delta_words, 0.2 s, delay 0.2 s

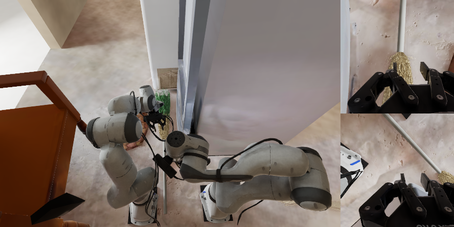R 12 961 316, 0 100 8, -70 -6 71, 38. L -101 1136 601, 21 89 -41, -98 19 -9, 51. Camera 1238, -2 84 54, 100 2 0

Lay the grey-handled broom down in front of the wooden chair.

R right 15 up 8 near 21 cw 4 tipleft 1 open 1 L right 18 down 2 near 13 tipnear 3 cw 3 tipright 2 open 4
